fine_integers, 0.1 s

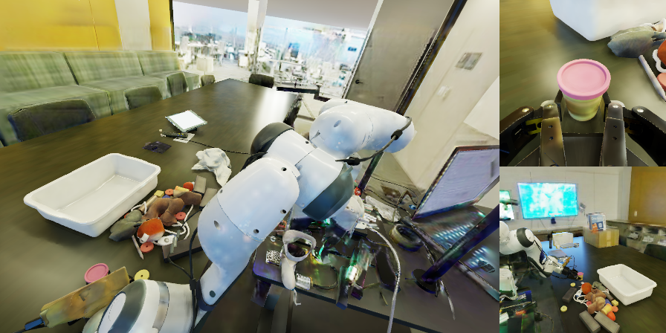R 575 451 23, 78 -49 -39, -53 -85 1, 43. Camera 183 647 634, 16 -83 -53, -95 -28 15
57503,45135,2318,23030,-6475,15129,4343

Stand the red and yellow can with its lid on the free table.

57122,45185,2222,22995,-6534,15045,358
